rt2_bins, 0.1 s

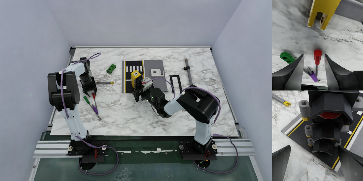R 348 17 53, 79 58 -20, 60 -80 2, 85. L 332 324 13, -3 2 -100, 35 -93 -3, 35. Camera -108 40 840, 49 -1 -87, -1 -100 0

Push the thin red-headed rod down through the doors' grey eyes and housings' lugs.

0 128 128 128 128 128 128 0 128 128 128 128 129 128 152
